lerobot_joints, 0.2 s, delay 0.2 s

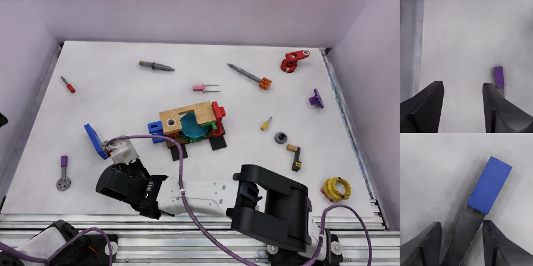R joints 75 125 82 -3 31 28, 202 187 30, 64 45 -62, 57 -82 0, 30. L joints 40 69 72 -52 24 27, 265 457 245, 72 8 -69, 8 -100 -3, 30. Camera -2 3 704, 46 -3 -89, 0 -100 3
{"right_j1.pos": 75.3, "right_j2.pos": 124.5, "right_j3.pos": 81.5, "right_j4.pos": -3.2, "right_j5.pos": 30.6, "right_j6.pos": 27.9, "right_grip.pos": 35, "left_j1.pos": 39.6, "left_j2.pos": 69.1, "left_j3.pos": 72.3, "left_j4.pos": -51.7, "left_j5.pos": 23.8, "left_j6.pos": 26.9, "left_grip.pos": 35}

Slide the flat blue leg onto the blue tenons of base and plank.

{"right_j1.pos": 76.6, "right_j2.pos": 134.5, "right_j3.pos": 98.4, "right_j4.pos": -2.4, "right_j5.pos": 35.6, "right_j6.pos": 25.1, "right_grip.pos": 36, "left_j1.pos": 41.3, "left_j2.pos": 68.1, "left_j3.pos": 73.0, "left_j4.pos": -56.2, "left_j5.pos": 24.2, "left_j6.pos": 27.8, "left_grip.pos": 34}
